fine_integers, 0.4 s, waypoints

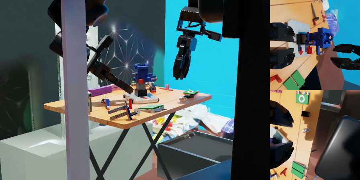R 260 -95 95, 8 18 -98, -44 89 13, 44. L 367 76 49, -26 -77 -58, -95 32 0, 20. Camera -696 858 311, 78 -60 -20, -61 -79 0
26045,-9548,9473,-6798,29390,2435,4430,36732,7586,4937,13296,-18555,6825,1975

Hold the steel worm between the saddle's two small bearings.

25867,-10088,8115,-8099,29717,1175,4539,36921,7666,5067,13326,-18537,6856,1995
